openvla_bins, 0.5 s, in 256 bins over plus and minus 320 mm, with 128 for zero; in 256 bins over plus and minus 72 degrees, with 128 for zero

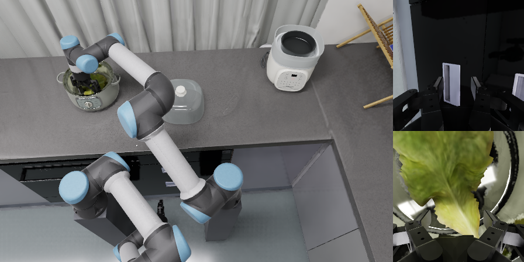R -534 -186 1425, 0 65 76, 95 24 -21, 79. L -196 420 1615, -6 -49 87, -4 -87 -50, 42. Camera 1917, 0 -51 -86

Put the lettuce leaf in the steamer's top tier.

128 128 128 128 128 128 116 128 128 128 128 128 128 126
